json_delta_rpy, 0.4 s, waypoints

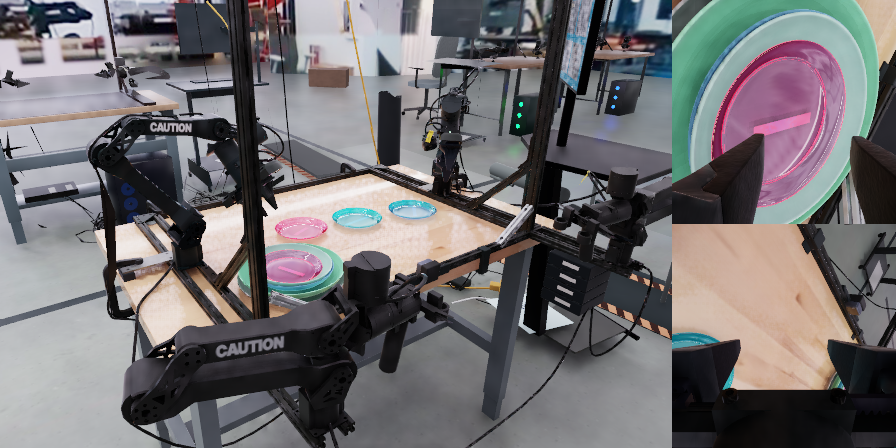R -152 -304 161, -47 47 -74, -54 52 67, 80. L -95 272 157, -54 -33 -77, -66 -41 63, 35. Camera -1100 775 611, 75 -53 -41, -57 -82 0

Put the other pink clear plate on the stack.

{"right": {"position": {"x": 0.0, "y": 0.1, "z": -0.1}, "rotation": {"roll": 0.1, "pitch": 0.0, "yaw": 0.0}}, "left": {"position": {"x": 93.1, "y": -79.4, "z": -72.0}, "rotation": {"roll": 1.1, "pitch": -1.0, "yaw": 27.9}, "grip": 0.44}}
